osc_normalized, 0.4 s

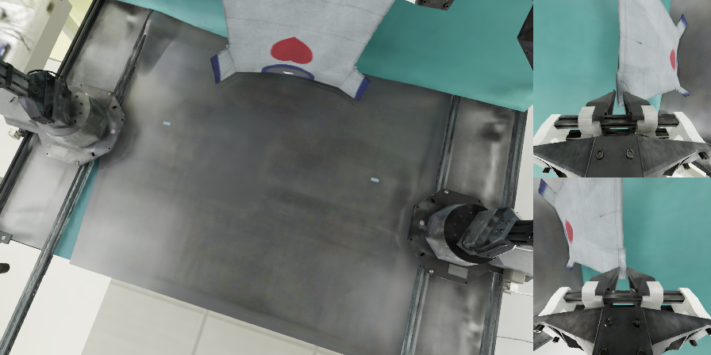R 263 -123 491, 72 38 -58, 63 1 78, 12. L 259 130 491, 73 -39 -57, -62 -2 -78, 12. Camera -167 -59 804, 22 6 -97, 29 -96 1

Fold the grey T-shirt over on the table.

[0.000, 0.001, 0.052, -0.014, -0.016, 0.002, 1.00, -0.001, -0.006, 0.050, 0.003, -0.019, -0.002, 1.00]
